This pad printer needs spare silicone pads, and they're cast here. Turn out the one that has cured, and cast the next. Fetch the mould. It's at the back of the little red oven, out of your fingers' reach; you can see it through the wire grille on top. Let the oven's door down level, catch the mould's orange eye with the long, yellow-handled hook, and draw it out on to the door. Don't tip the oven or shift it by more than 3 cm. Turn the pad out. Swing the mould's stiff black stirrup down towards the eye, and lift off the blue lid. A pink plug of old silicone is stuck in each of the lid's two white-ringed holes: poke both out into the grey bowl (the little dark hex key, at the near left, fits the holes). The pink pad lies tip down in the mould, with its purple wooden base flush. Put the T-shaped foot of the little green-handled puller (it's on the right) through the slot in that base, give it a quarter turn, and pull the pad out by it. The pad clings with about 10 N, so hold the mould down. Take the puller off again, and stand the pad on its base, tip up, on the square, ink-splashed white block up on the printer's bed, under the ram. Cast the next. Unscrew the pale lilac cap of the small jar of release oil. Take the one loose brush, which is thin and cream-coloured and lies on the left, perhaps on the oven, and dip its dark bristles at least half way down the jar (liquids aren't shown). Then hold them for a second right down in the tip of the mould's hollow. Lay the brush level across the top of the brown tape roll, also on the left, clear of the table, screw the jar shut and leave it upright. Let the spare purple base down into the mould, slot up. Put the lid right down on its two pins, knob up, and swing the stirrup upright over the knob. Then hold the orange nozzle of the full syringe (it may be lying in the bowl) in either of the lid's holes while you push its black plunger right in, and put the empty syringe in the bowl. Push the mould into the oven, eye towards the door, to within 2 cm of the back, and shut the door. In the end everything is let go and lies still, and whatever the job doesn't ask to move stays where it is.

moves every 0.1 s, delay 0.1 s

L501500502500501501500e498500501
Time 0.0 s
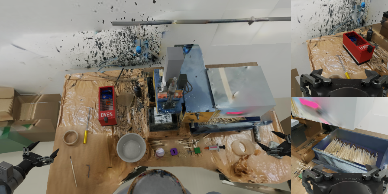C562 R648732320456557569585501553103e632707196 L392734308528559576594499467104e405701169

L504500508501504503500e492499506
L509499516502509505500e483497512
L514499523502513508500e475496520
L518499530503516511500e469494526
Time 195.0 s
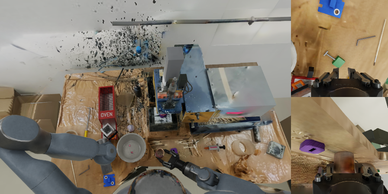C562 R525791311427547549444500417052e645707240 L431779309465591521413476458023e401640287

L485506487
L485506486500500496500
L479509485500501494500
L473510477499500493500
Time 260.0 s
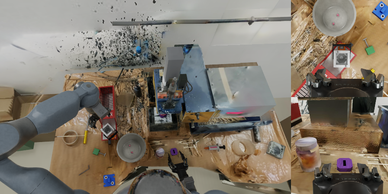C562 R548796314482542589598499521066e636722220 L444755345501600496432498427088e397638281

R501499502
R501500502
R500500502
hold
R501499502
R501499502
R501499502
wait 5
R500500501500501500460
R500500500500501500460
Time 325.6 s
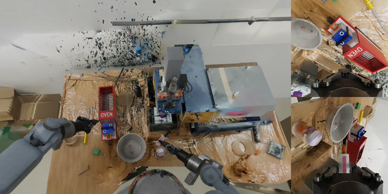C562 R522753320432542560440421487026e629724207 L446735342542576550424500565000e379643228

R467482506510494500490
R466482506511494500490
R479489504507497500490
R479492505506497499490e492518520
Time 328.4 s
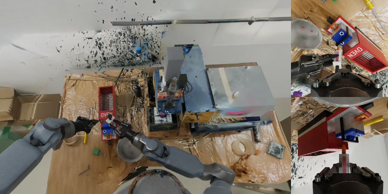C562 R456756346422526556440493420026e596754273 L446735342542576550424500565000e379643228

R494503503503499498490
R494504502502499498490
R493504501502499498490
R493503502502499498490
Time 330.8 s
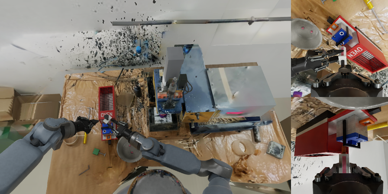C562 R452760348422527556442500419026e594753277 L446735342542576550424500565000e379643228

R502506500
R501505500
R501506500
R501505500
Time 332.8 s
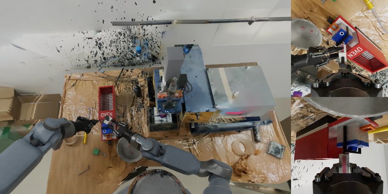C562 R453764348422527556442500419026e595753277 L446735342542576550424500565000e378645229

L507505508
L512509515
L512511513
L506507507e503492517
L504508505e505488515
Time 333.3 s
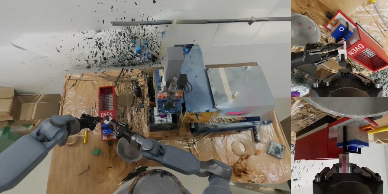C562 R453764348422527556442500419026e594753277 L451738347543575550424500565000e377647236

L503510506
L504510505
L503507504
L502505503
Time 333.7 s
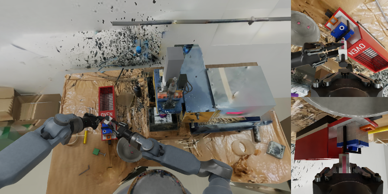C562 R453764348422527556442500419026e594753277 L452741349542576550424500565000e378646240

L502505503
L502505503
L502505502
L502504502
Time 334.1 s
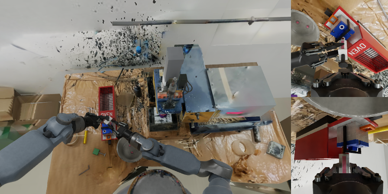C562 R453764348422527556442500419026e594753277 L453742350542576550424500565000e378645243

L501503502
L500502501
hold
hold
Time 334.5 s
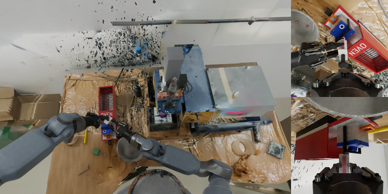C562 R453764348422527556442500419026e594753277 L454743351542576550424500565000e378645244

hold
L500503500
L500505500
L500506500
L499505500
L499505500
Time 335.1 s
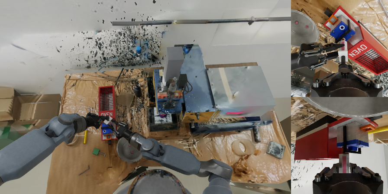C562 R453764348422527556442500419026e594753277 L454744351543576550424500565000e378646245

L499506499
L499507499
L499507499
L499508499
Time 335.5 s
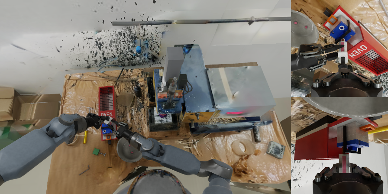C562 R453764348422527556442500419026e594753277 L454746351543575550424500565000e378646246

L499508499
L499507498
L499507498
L499507498
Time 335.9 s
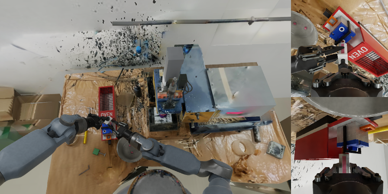C562 R453764348422527556442500419026e594753277 L454748351542575550424499565000e378646247

L499508498
L499508498
L499508498
L499507498
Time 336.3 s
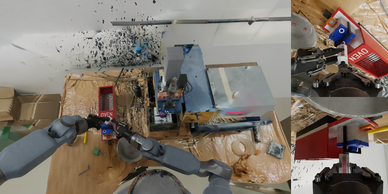C562 R453764348422527556442500419026e594753277 L454750351542575550424499565000e378647248

L499506498
L499506498
L499506498
L499505498
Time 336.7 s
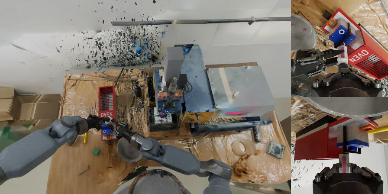C562 R453764348422527556442500419026e594753277 L454751351542575550424499565000e378647249

L499505498
L499506498
L499506498
L499506498
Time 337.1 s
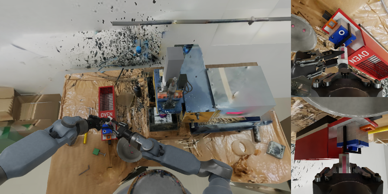C562 R453764348422527556442500419026e594753277 L454752352543575550424499565000e378648250

L498507498
L500500500500500500500
L500500500
hold
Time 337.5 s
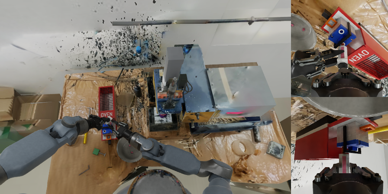C562 R453764348422527556442500419026e594753277 L454752352543575551424499565000e378647247

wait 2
L493483491
L487464482498500501500
L485454479
L482456477
L490476486e510483471
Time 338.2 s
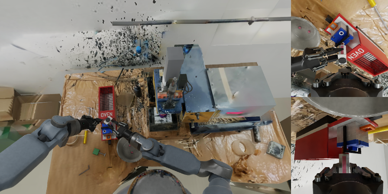C562 R453764348422527556442500419026e594753277 L447737343542576549424501565000e378645235

L497491497e506489493
L501501498
L502501498
L502500499
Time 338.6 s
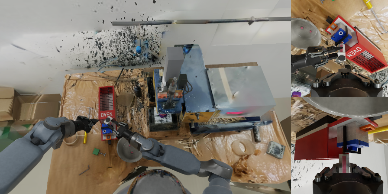C562 R453764348422527556442500419026e594753277 L446735343542576550424499565000e380642229

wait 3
R500495500
R500490500
R500479500
R499467501
R498474501
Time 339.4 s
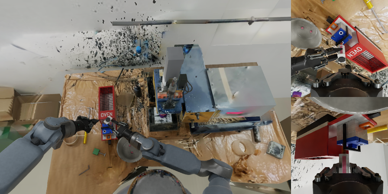C562 R453759348422529556442500419026e594753277 L446735343542576550424499565000e380642229

R498486501
R500496500
R500497500
R499497500
R500497500
R500497501
R500497501
R500497500
R500497500
R500497501
R500497501
R500497500
R500497500
R500497501
R500497501
R500497500
R500497500
R500497501
R500497501
R500497500
R500497500
R500497501
R500497501
R500497500
R500474500
R500452500
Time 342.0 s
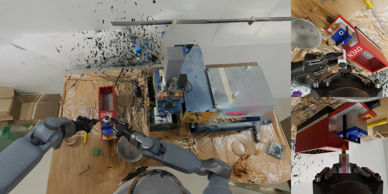C562 R453755348422530556442500419026e593752280 L446735342542576549424500565000e380642229

R498433501503500503490
R498435500502500503490e493484529
R499460500e499485524
R499482500503499501490
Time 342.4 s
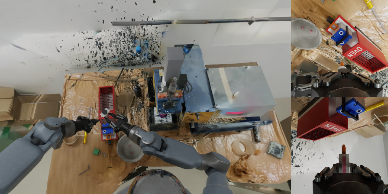C562 R453733349422527556442500419026e591749286 L446735342542576549424500565000e380642229

hold
R500498500
R500497501
R500497501
R500497500
R500497500
R500497501
R500497500
R500497500
R500498500
R500498500
R500497501
R500497501
R500497500
R500498500
R500498500
R500498501
R500497501
R500497500
R500498500
R500497500
R500497500
R500497500
R506513493499500498490e509497499
R522552474495499491490e532488495
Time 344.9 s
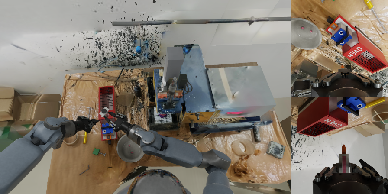C562 R454735347422528556442500419026e596746287 L446735342542576549424500565000e380642229

R546594450490498483490e555477490
R568611435486499478490e564468484
R574599434484500480490e557467482
R554561452489500487490e538476487
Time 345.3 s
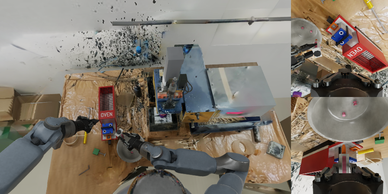C562 R478776324434558547442500418026e613738282 L446735342542576549424500565000e380642229

R523522479496500495490e515489494
R503501495
R499498500
hold
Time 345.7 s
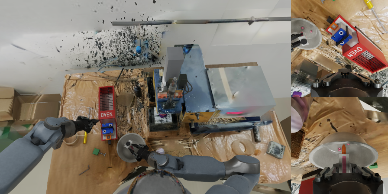C562 R484782318436563544442499418026e620733280 L446735342542576549424500565000e380642229

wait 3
R500501500500500500508
R500504500
R500506500
R499507501
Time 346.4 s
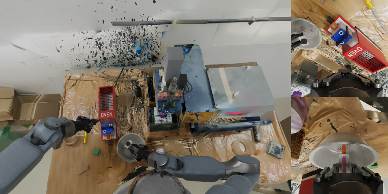C562 R484783319436563545442500418026e620733280 L446735342542576549424500565000e380642229

R498507500e498495509
R498506500e498494511
R498505503
R496504504
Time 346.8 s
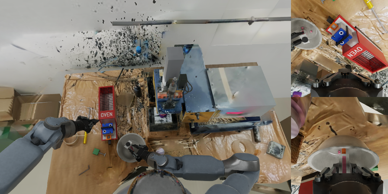C562 R483785319436563545442499418026e619732282 L446735342542576549424500565000e380642229

R496505503
R497506502
R497506502
R497505502e496497509
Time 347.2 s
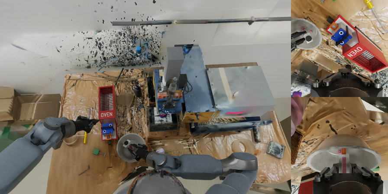C562 R481787320436563545442499418026e618733284 L446735342542576549424500565000e380642229

R497506503e495496510
R497506503
R497506503
R497506502
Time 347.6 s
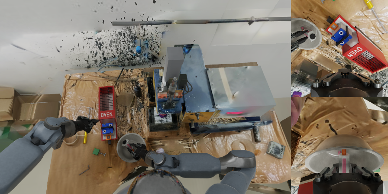C562 R480788321436563545442499418026e616732286 L446735342542576549424500565000e380642229

R497507502
R497506502
R498506502
R498507502
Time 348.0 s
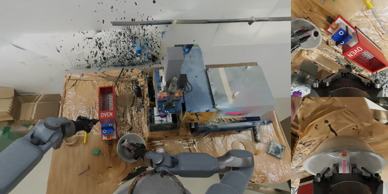C562 R479790322436563545442499418026e615733286 L446735342542576549424500565000e380642229

R498507501
R499507500
R500500500500500500500
R500500500
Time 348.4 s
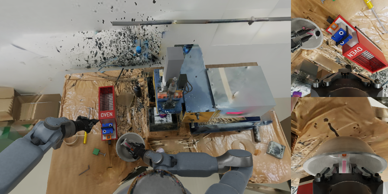C562 R478790323436562545442500418026e614734287 L446735342542576549424500565000e380642229

hold
hold
R500501500500500500517
R500501500500500500517
R500500500500500500512
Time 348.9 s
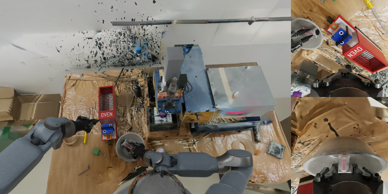C562 R478790323436562545442500418039e614733286 L446735342542576549424500565000e380642229

hold
R497480502504500506500
R493460504508500511500
R493453503508500513500
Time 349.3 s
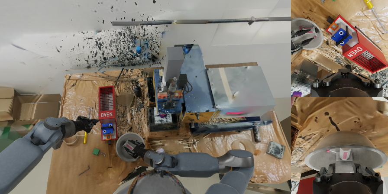C562 R477782324432554549442501419042e616732286 L446735342542576549424500565000e380642229

R493452502508500514500
R497472501505500508500
R500493499
hold
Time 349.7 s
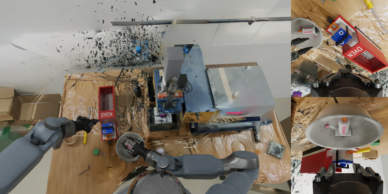C562 R475770325426541553442500418042e619730284 L446735342542576549424500565000e380642229

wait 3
R502500500e503498499
R509502501500498501500e511491495
R517503500499495502500e522482490
R528505501500494501500e530474485
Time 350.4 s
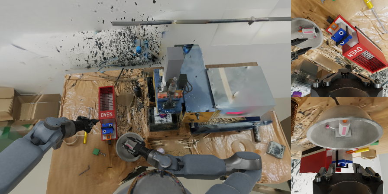C562 R478771324423540549446497416042e624726281 L446735342542576549424500565000e380642229

R535503501501493501500e533468481
R540502497501491501500e535463477
R543500493501490501500e533460474
R544499490502490501500e529459473
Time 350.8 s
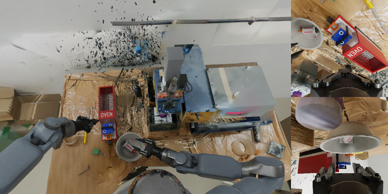C562 R493772320415538538458497409042e637712272 L446735342542576549424500565000e380642229

R542497488502490500500e524462473
R538498486501491498500e518466476
R530497489502493498500e513474481
R517498493501496499500e507485488
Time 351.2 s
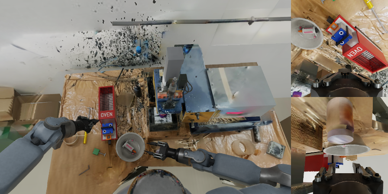C562 R509770314411538526471500404042e645699262 L446735342542576549424500565000e380642229

R506499498e502494496
hold
hold
hold
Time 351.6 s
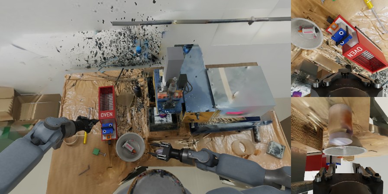C562 R510770313411538525472500404042e646697260 L446735342542576549424500565000e380642230

hold
L496503500499498500500e501498501
L488510501496495500500e504491507
L476519501492490501500e509482516
L464526503488485502500e513475525
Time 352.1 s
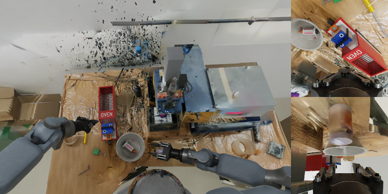C562 R510770313411538526472500404042e646697260 L442739343539579548419504559000e382638234

L458532503486483503500e517472535
L454537503484481504500e521472545
L454540502484480506500e524476554
L456542502484481507500e527482561
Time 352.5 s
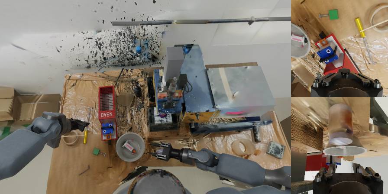C562 R510770313411538526472500404042e646697260 L425754344522590537406510533000e391628250

L464543502485483507500e529490565
L471544503486485508500e530499567
L480543502487487508500e529507563
L488540501489489507500e527513556
